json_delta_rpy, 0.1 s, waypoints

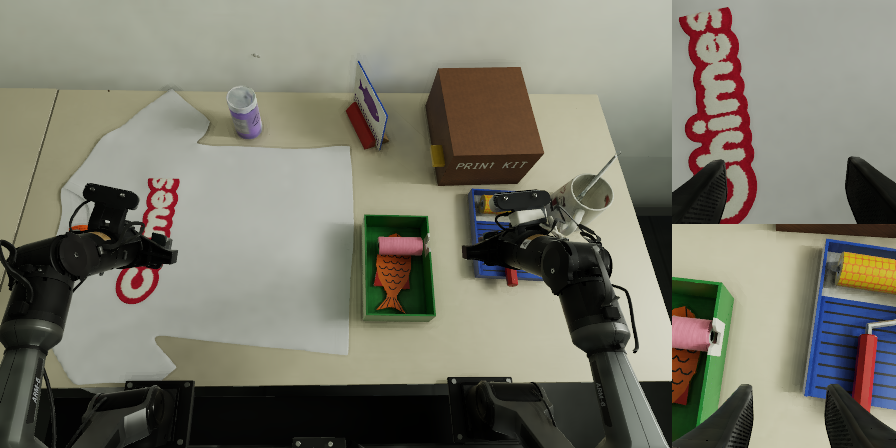R 257 -303 187, 46 3 -89, 8 -100 0, 41. L 264 295 189, 45 -10 -89, -22 -98 0, 67. Camera 2 -1 874, 39 -3 -92, -2 -100 3

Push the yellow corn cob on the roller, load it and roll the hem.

{"done": true}
